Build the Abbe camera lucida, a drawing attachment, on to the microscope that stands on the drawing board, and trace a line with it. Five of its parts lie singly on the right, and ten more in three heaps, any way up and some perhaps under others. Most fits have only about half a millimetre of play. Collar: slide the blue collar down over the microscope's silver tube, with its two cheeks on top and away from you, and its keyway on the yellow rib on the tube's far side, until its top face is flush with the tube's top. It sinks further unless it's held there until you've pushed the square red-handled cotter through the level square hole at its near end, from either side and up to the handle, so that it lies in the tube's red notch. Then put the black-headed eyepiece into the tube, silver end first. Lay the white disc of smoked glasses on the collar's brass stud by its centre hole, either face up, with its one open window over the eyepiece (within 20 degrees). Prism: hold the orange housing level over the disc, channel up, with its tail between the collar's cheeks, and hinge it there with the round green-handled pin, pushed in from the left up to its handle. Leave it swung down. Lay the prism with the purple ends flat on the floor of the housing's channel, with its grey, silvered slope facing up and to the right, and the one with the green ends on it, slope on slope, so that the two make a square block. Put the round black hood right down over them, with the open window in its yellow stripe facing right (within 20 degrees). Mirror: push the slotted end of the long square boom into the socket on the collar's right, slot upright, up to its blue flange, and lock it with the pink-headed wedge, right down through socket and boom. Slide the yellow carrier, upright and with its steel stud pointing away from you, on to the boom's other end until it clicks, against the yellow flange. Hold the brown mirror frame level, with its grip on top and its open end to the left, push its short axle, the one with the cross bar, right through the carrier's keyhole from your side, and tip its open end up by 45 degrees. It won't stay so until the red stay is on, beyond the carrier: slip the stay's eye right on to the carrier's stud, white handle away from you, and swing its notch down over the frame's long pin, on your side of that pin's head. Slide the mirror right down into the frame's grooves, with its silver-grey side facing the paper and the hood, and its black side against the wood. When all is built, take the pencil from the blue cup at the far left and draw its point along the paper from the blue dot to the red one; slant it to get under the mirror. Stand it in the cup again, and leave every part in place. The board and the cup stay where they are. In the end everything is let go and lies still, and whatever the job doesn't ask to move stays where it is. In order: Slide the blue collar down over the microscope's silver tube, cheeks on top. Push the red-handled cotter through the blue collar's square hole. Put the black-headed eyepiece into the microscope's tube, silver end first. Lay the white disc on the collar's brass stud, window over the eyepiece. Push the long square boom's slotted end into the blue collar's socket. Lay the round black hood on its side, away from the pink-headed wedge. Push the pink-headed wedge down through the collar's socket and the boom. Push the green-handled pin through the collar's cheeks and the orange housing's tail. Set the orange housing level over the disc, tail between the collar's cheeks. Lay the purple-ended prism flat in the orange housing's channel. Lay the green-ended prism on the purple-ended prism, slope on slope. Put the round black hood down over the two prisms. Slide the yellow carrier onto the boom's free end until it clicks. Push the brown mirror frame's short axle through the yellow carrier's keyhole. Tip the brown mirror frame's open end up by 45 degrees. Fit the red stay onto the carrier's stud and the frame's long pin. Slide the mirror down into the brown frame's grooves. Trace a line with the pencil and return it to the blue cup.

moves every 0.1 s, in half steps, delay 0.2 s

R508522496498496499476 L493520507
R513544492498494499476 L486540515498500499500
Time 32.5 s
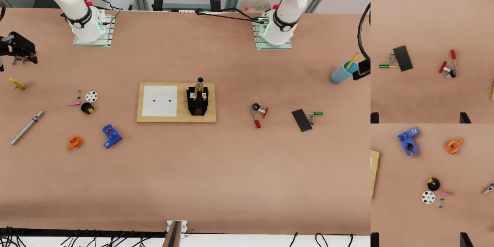C570 R388614336497599515403501474088e371557441 L622610325497599515400497500088e629560430

R522570485497490498476 L475564524
R529588485497486498491 L467578536496500499500
R528582487497486498500 L467570543494498498500
R529584488497486498500 L467568550494498498500
R529582488497484498500 L466568555491498499500
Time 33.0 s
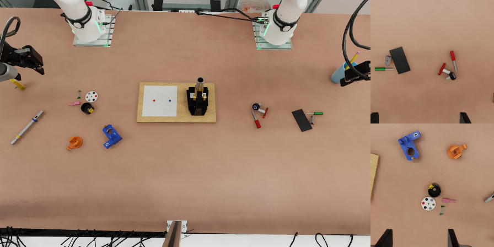C570 R390623333497599514404501471064e371557440 L620620325497599515400497501088e628559432

R530584487494484498500 L465570556491498499500
R530588487494484498500 L464576555493496500500
R530590487494484498500 L463578557493496500500
R530590487497482498500 L462578554493496500500
R530588487497482498500 L461578551492496502500
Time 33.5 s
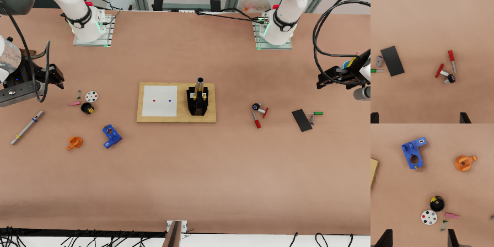C570 R396640330497599511407502464064e373558438 L614634331499599512400499501088e627557441

R530588484494482498500 L461576551492496502500
R530588484494484498500 L463576550492496502500
R529590485494484498500 L463574550492496502500
R529590485496484499500 L464574548492498502500
R527588484496484499500 L465574546492498502500
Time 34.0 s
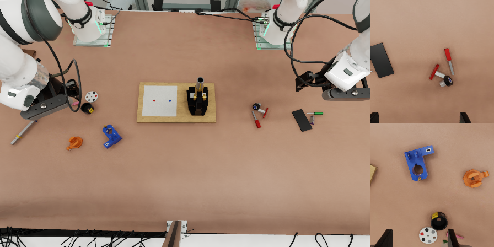C570 R401657326498600508410502456064e375560434 L608651338499600509400499501088e626555446

R527590484496482499500 L465574546492496502500
R527590484494482498500 L466576545492496502500
R525590483494482498500 L467574543493496500500
R524590485494482498500 L468574541493496500500
R523590487496484499500 L469576540493496500500
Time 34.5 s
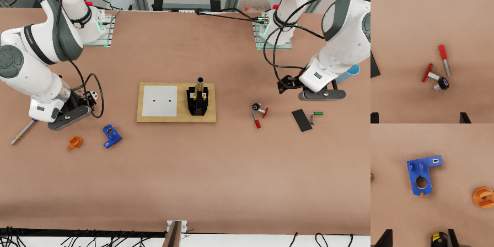C570 R406675323498600505414501448064e377563427 L602667344500600506400500502088e625555448

R523590487496484499500 L470578535493498500500
R520584487496484499500 L473576530493498500500
R518576488496484499500 L475570524494498501500
R515564488496486499500 L479562517
R513550492496488499500 L482552512
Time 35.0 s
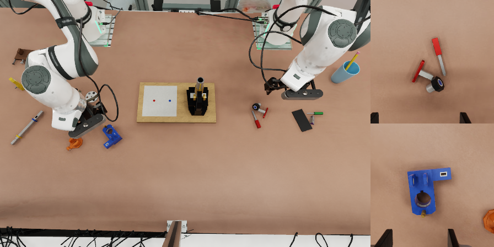C570 R410693321499600503419501442064e380568420 L597682350500600503400500501088e624555448

R509532494496490499500 L487536508
R508524496497490501500 L488528507496498499500
R507520497496492502500 L489524505
R507518497496492502500 L489522505
R505518496496492502500 L491520506
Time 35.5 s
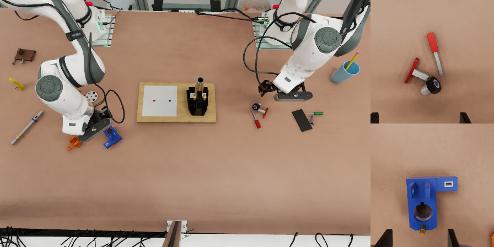C570 R412702320500600502421501438064e382572415 L595691352499600502400499501088e623556444

R505520496497492501500 L492520504
R504520498497492501500 L493520503
R505520496497492501500 L493520503
R504514498497494501500 L493516503
R502508497497494501500 L494510501
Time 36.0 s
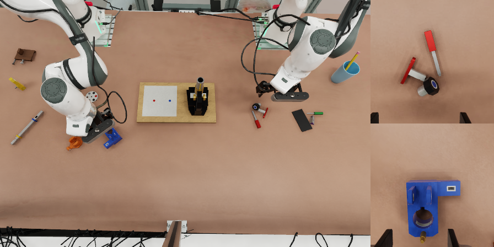C570 R413705319500600501423501437064e382573414 L594694353499600501400499501088e623556443

R501502498497494501500 L497506501
hold
hold
hold
hold
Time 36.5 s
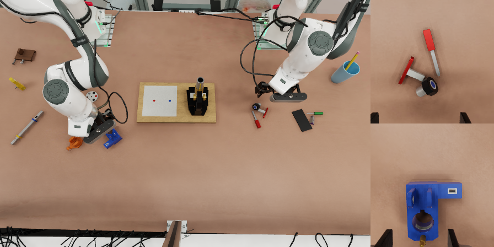C570 R413707319501600501423501436064e383574413 L593696354499600502400499501088e623557442

hold
hold
hold
hold
hold
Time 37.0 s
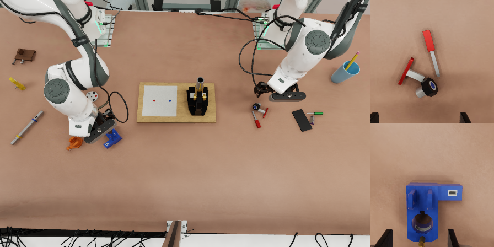C570 R414707319500600500425500434064e383574413 L593696354500600500400500501088e622557442

R499496502
R499506502 L502500497498506503460
R500514500 L503502492498514506460
R500526500 L500504488497528512460
R501538498 L500508486498536518463
R502546497 L498510482499542523479
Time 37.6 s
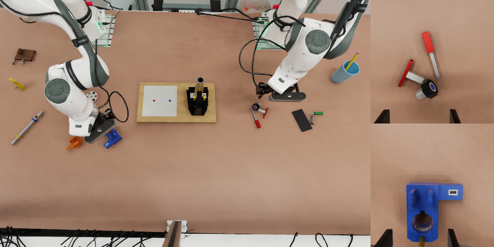C570 R413708319500600500425500434064e383574413 L593696353499600499400499504061e622557442

R502550497 L499512480500546526486
R503548495 L498514477500548526500
R502546494 L499514473498548525500
R503538492 L496512469497548527500
R503534492 L493508464499548528500
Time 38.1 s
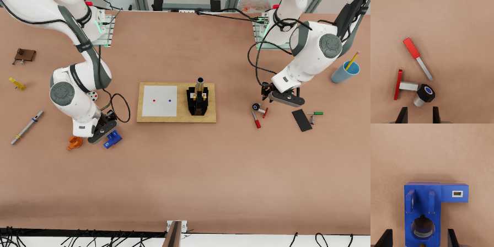C570 R413714320500600500425500434064e383577410 L594698351487599500406488531032e623557440

R503524492 L492508461499548528500
R502516489 L491508463500548529500
R502510489 L488506463502548530500
R502508489 L485506464502550530500
R502508489 L484504463501550532500
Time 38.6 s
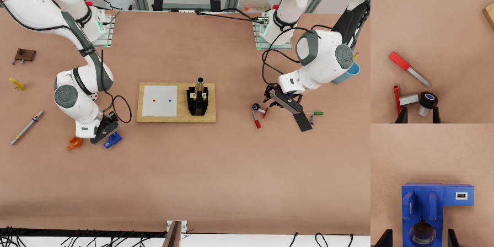C570 R413718320500600500425500434064e384579409 L595700348476597503422478559032e625559434

R502508489 L481504464500550533500
R502508489 L481504464500550533500
R502506489 L480502465500548533500
R503504492 L476502463500548536500
R502502494 L476500463500548536500
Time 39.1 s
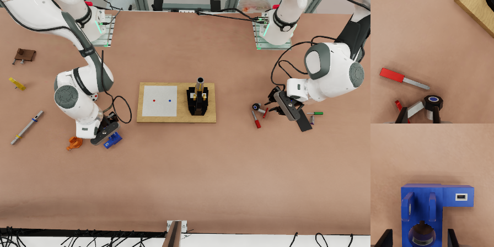C570 R413719320500600500425500434064e384579408 L596702344466593513447470580032e627563425

L476500460500550536500
L476500460499550535500
R498498503 L478500461499550535500
R498498503 L482502462499550535500
R498498503 L486502462499552535500
